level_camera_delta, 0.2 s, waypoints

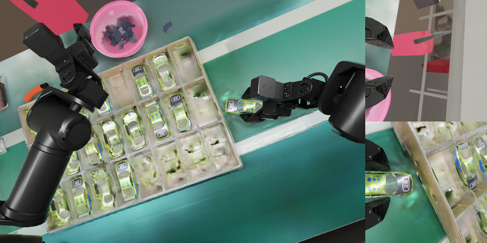R 112 705 125, -50 86 6, 12 0 99, 51. L -387 528 314, -49 38 78, 85 0 53, 49. Camera 727, -12 99 11, 99 12 0

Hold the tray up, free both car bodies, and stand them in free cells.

R500498501500500500484 L500500500500500500501
